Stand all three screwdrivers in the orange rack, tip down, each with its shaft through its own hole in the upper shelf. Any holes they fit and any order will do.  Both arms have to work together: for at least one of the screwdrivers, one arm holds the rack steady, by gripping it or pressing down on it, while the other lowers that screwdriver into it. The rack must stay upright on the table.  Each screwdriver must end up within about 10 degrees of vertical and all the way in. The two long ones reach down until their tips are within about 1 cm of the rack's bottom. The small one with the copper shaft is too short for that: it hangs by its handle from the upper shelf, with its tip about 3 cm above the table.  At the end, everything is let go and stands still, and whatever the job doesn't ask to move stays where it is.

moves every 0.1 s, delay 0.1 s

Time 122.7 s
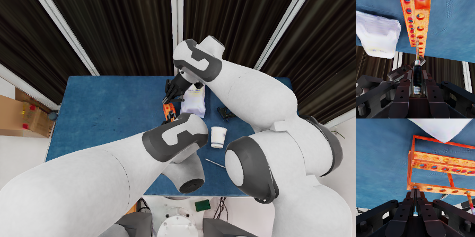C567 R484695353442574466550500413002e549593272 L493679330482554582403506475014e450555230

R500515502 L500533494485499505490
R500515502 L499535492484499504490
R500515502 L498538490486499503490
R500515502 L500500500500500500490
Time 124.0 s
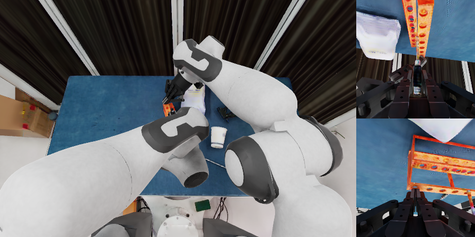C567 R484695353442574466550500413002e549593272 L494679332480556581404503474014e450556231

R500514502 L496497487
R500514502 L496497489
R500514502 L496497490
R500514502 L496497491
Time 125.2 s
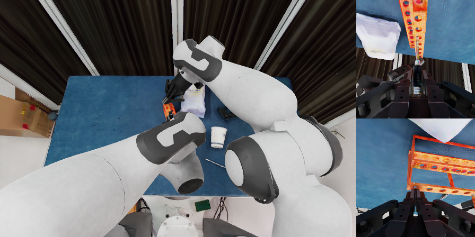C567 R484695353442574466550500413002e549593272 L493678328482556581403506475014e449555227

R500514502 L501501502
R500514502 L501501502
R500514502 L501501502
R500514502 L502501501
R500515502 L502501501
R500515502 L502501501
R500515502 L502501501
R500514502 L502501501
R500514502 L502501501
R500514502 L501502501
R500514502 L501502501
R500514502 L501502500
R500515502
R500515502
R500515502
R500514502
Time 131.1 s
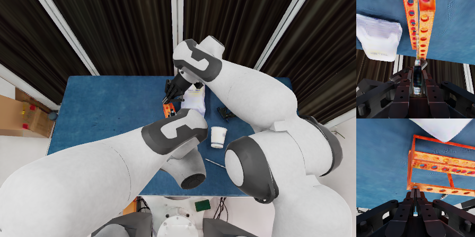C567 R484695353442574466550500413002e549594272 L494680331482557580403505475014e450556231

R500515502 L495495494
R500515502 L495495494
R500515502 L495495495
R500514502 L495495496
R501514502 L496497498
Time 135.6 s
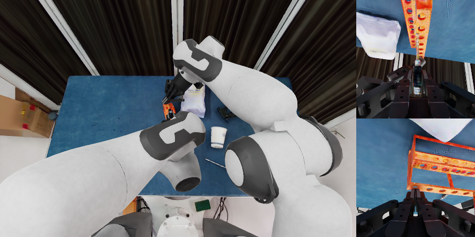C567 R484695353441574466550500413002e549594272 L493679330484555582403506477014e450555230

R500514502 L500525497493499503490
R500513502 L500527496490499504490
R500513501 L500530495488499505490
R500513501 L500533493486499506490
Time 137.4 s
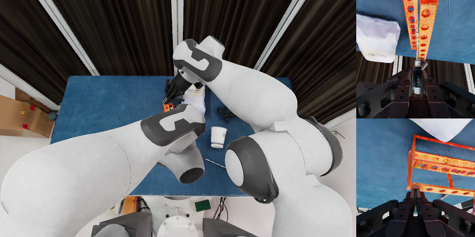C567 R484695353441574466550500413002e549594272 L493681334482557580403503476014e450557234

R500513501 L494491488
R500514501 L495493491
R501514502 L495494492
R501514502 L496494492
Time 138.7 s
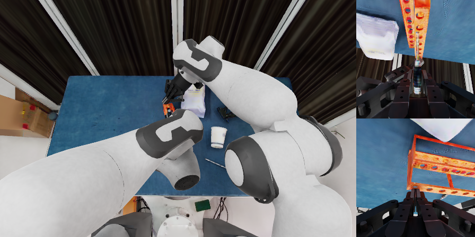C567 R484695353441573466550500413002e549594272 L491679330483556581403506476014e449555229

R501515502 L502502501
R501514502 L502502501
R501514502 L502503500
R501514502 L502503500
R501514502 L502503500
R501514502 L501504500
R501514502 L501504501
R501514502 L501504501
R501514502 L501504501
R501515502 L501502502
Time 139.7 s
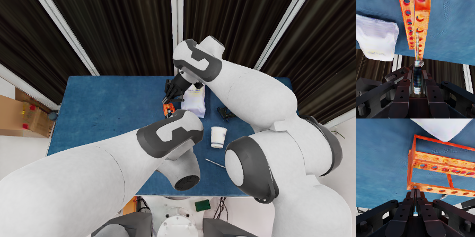C567 R484695353441573466550500413002e549594272 L491680330483557581403506476014e449555230

R501515502 L501501503
R501514502 L501500503
R501514502 L501501503
R501514502 L501501504
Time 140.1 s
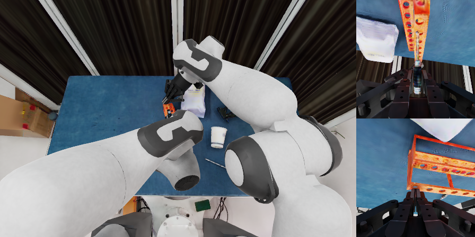C567 R484695353441573466550500413002e549594272 L491681329483557580403506476014e449555230

R501514502 L501502504
R501515501 L501503504
R501515501 L501506504
R501515501 L501508504
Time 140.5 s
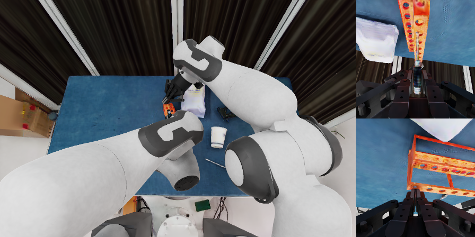C567 R484695353441573466550500413002e549594272 L491681329483557580403506476014e449556231

R501515501 L501510504
R501515501 L502510504
R501515501 L502508504
R501515502 L502507505503500503490
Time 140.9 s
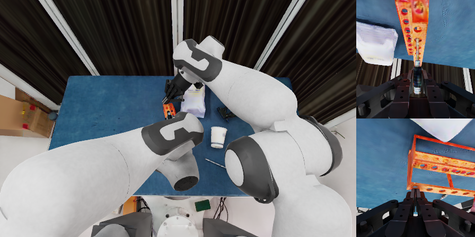C567 R484695353441573466550500413002e549594272 L491685329484558580403506476014e450556233

R501515501 L502507505504500505490
R501515501 L502509505505500507490
R501515501 L501509505504500506490
R501515501 L500510506504500507490
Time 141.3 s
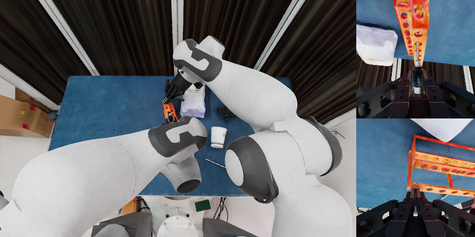C567 R484695354441573466550500413002e549594272 L492686329482555582403503476014e452557235

R501515501 L499510507505499507490
R501515501 L498511507505499508490
R501515500 L497513507504499506490
R501515500 L496515508502499504490
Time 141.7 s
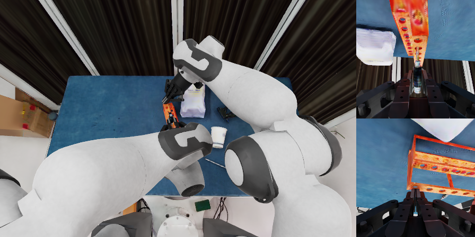C567 R484695354441573466550500413002e549594272 L493688328479550584403498477014e453558238

R501515500 L496513508501499503490
R501515500 L495512508
R501514500 L495513508
R501514500 L495515508
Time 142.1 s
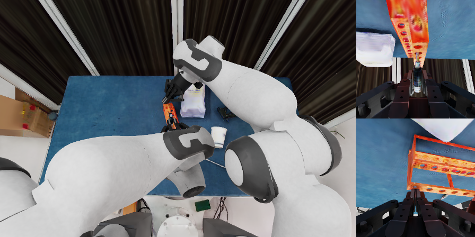C567 R484695354441573466550500413002e549594272 L493689329478548585403497477015e455560240

R501514500 L494516508
R501514500 L495516507
R501513500 L496515506
R501513500 L498513505
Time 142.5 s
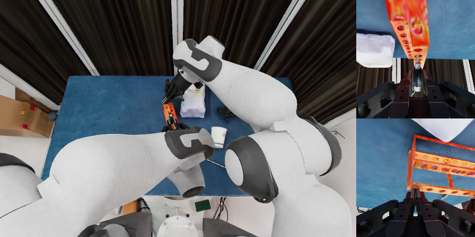C567 R484695354441573466550500413002e549594272 L493691329478548585403496477015e455560242

R501513500 L499510504
R501513500 L501510503
R501513500 L502510502
R501512500 L503511501499499499490
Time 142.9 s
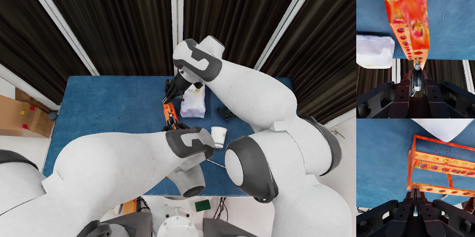C567 R484695354441573466550500413002e549594272 L493692329478548585403496477014e456561243

R501512500 L504511501498499498490
R501512500 L502513502496499496490
R501512500 L500514503494499493490
R501511500 L498515504493500491490
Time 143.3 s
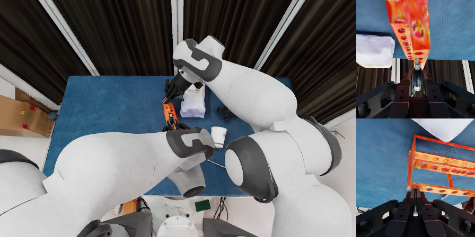C567 R484695354441573466550500413002e549594272 L493692329478548585403498476014e456561243

R501511500 L500500500500500500490
R501512500 L500500500500500500490
R501511499
R501511499
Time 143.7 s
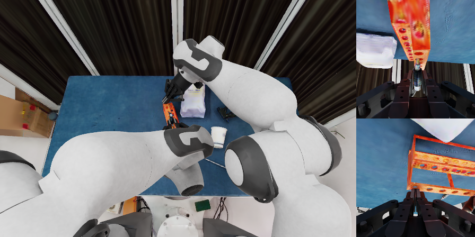C567 R484695354441573466550500413002e549594272 L493692329480549585403501476014e455561243

R501512499
R501512499 L500500500500500501515
R501512499 L500500500500500501515
R501512499 L500500500500500501515
R501512499 L499500500500500501507
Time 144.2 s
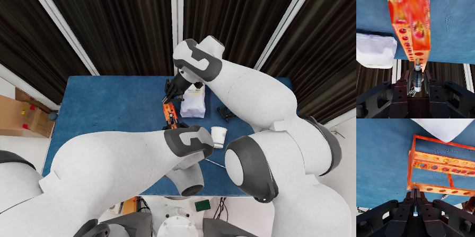C567 R484695354441573466550500413002e549594272 L493692329480549585403501476026e455561243

R501512499 L498499501
R501512499 L498499501
R501512499 L498499501
R501512499
R501512499
R501512499
R501513499
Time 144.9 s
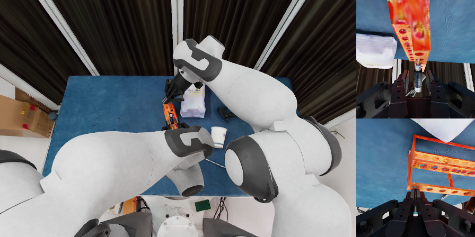C567 R484695354441573466550500413002e549594272 L493692329480549585403500477029e455561243

R501513499 L499499501496499499500
R501513499 L499499501492499498500
R501513499 L499498503485499496500
R501513500 L499495505480499494500
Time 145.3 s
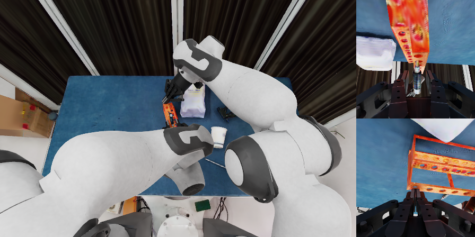C567 R484695354441573466550500413002e549594272 L493693329479553582403499476029e455561243

R501513499 L498491507478499493500
R501512499 L498489508477500492500
R501512499 L498491506477500492500
R501512499 L499493505476501492500
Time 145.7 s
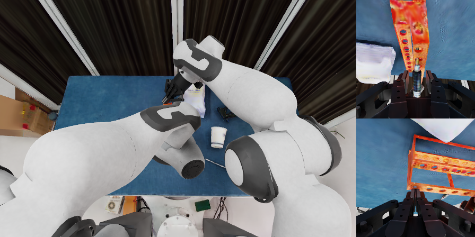C567 R484695354441573466550500413002e549594272 L493693330480571567404498473029e451559241

R501512499 L500495504476501492500
R501512499 L501496505477501491500
R501512500 L502496506478501491500
R501512499 L502496506480501491500
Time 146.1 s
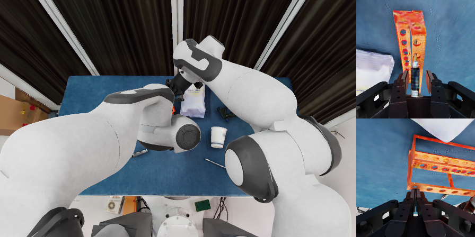C567 R484695354441573466550500413002e549594272 L492693330484587546404497472029e448559241

R501512500 L504496505484502492500
R501512500 L505497505487502493500
R501512499 L506498504492502495500
R501512499 L505499504496502497500
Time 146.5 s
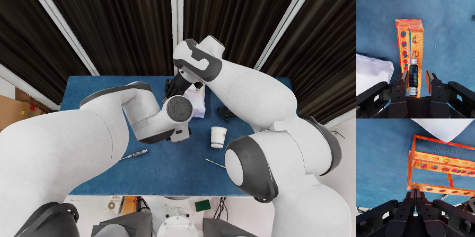C567 R484695354441573466550500413002e549594272 L491692331490595529404498472029e446559242

R501512499 L504499504
R501512499 L504499504
R501512500 L503498505
R501512500 L502498506
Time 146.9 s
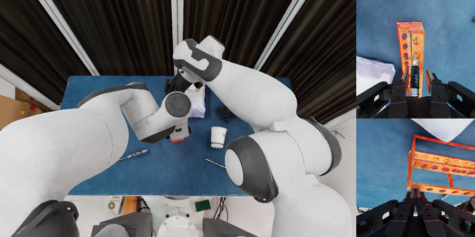C567 R484695354441573466550500413002e549594272 L492692331491596526404498473029e446559242

R501512499 L502498505
R501512499 L501499504
R501512499
R501512499
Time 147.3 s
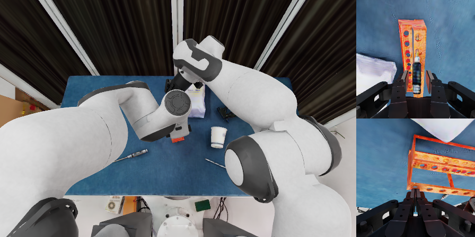C567 R484695354441573466550500413002e549594272 L492692332492596527404499473029e446559243

R501512499
R501512499
R501512499
R501511500
R501511500 L500500500500500500471
R501511500 L500500500500500500471
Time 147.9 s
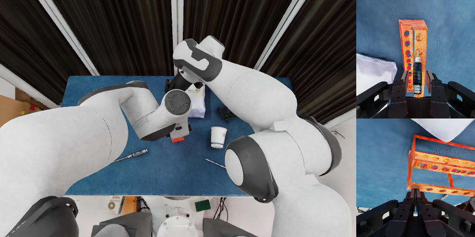C567 R484695354441573466550500413002e549594272 L492692332492596526404499473027e446559243

R501511500 L500500500500500500475
R501511499 L500500500500500500484
R501511499 L500500500500500500486
R501511499 L500500500500500500486
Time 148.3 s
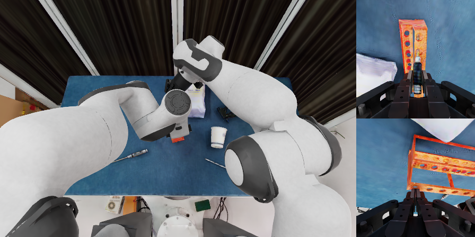C567 R484695354441573466550500413002e549594272 L492692332492596526404499473014e446559243

R501511499 L500500500500500500486
R501512499
R501512500
R501512499
R501511499
R501511499 L500499499504500501490
R501511500 L500498498507500502490
R501511499 L500497496512500503490
R501511499 L500495494516499503490
R501512499 L499494492521499504490
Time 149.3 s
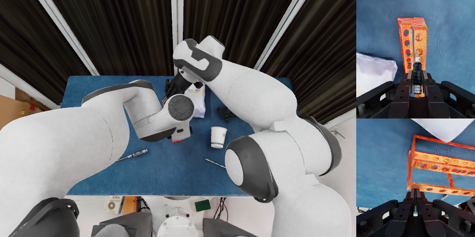C567 R484695354441573466550500413002e549594272 L493692332489594532403498474014e446559243

R501512499 L499493490523499504490
R501512499 L499493489525499504490
R501512499 L498492488525498504490
R501512499 L498491488526498505490
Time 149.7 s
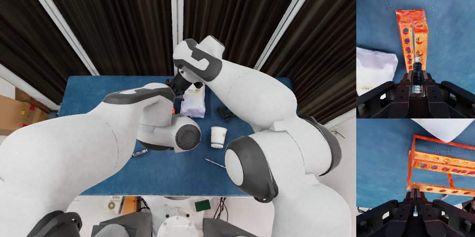C567 R484695354441573466550500413002e549594272 L493691330484584552403498474014e448558240

R501512499 L498491487526499505490
R501512499 L498492489520499503490
R501512499 L498492488519499502490
R501512499 L497492488520500503490
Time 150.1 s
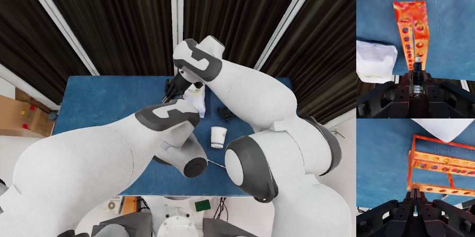C567 R484695354441573466550500413002e549594272 L494690328479569569404498473014e451558238

R501512499 L497493490517500502490
R501512499 L500494489517501502490
R501512499 L501495490518501502490
R501512499 L501496493515501501490
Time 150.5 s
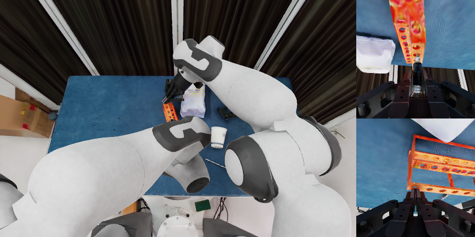C567 R484695354441573466550500413002e549594272 L493689326476557579404498472014e453558237

R501512499 L501499494510501500490
R501512499 L501499497506501499490
R501512499 L501499498504501498490
R501512499 L501498498503502498490
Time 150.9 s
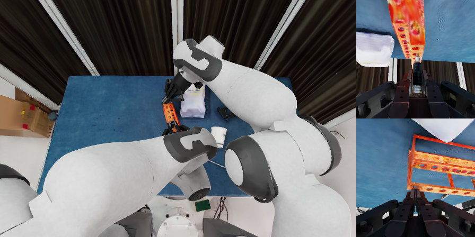C567 R484695354441573466550500413002e549594272 L493688325474550583404498471014e455559238

R501512499 L501498498503502498490
R501512499 L500499498503501499490
R501512499 L499498498
R501513499 L500498498
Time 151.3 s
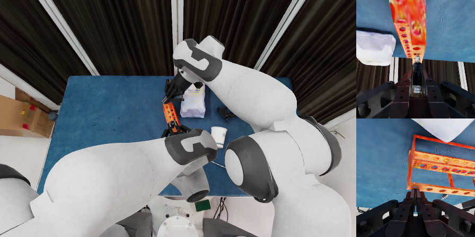C567 R484695354441573466550500413002e549594272 L493688325476549584404500472014e455559238

R501512499
R501512499
R501512499
R501512499 L500501500501501502490
R501512499 L501503500503501504490
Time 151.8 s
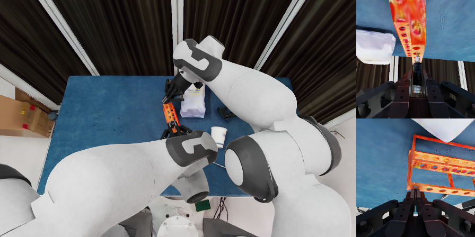C567 R484695354441573466550500413002e549594272 L493688325476548585404500472014e455559238

R501512499 L501504501499501506490
R501512499 L501506502495500506490
R501511499 L501509502493500506490
R502511499 L500512502493499505490
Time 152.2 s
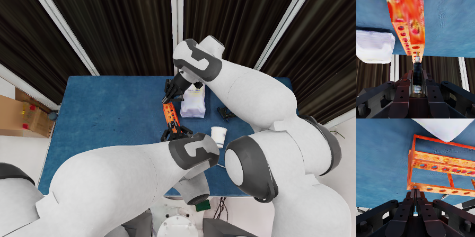C567 R484695354441573466550500413002e549594272 L493688324475545586403497474014e456559238

R502512499 L500514502493499503490
R502512499 L500515501494498502490
R502512499 L501515502494498501490
R502512499 L502513504495498501490
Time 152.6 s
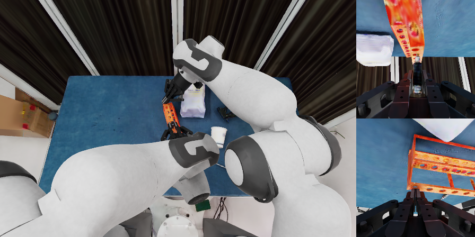C567 R484695354441573466550500413002e549594272 L493689324475546585403494475014e456559238

R502512499 L503511505495498501490
R502512499 L503510507495498501490
R502512499 L504509508496498501490
R502512499 L504510509496498501490
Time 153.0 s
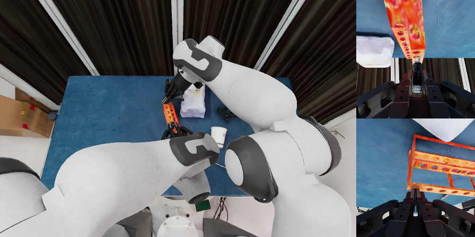C567 R484695354441573466550500413002e549594272 L494690325475547585404494475014e457560240

R502512499 L503510509497498501490
R502512499 L503510509498498500490
R502512499 L501509507501499499490
R501512499 L500509504504499497490
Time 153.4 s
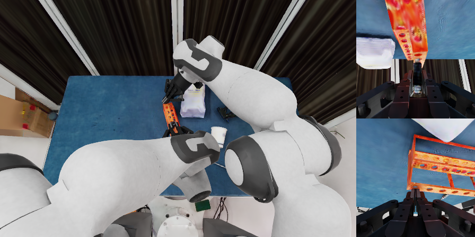C567 R484695354441573466550500413002e549594272 L494691325474547584404494474014e457561241

R501512499 L499509502507499496490
R501512499 L498509498508499495490
R501512499 L498508498506499497490
R501512499 L498506500504499498490
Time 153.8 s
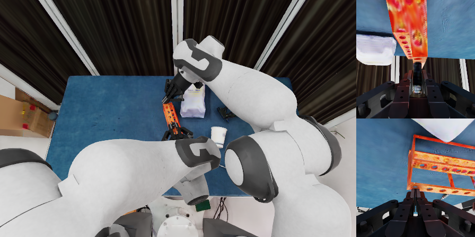C567 R484695354441573466550500413002e549594272 L494692325476542587404500474014e458562243

R501512499 L498505502
R501512499 L498505502
R501512499 L498505502
R501512499 L498505502
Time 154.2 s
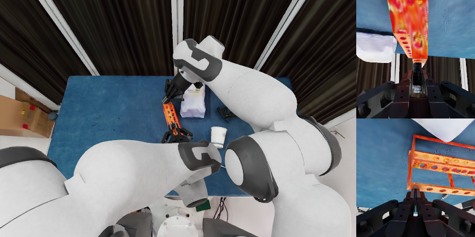C567 R484695354441573466550500413002e549594272 L494692324476540589404502474014e459562243

R501512499 L498505502
R501512499 L498505502
R501512499 L498505502
R501512499 L499505502
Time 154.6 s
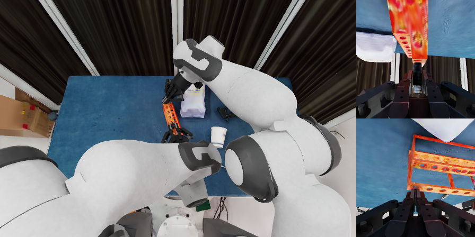C567 R484695354441573466550500413002e549594272 L494692325476539589404502474014e459562243

R501512499 L499505501
R502512499 L499505501
R502512499 L499505501
R502512499 L499505501498500500523
R502512499 L499505501498500500523
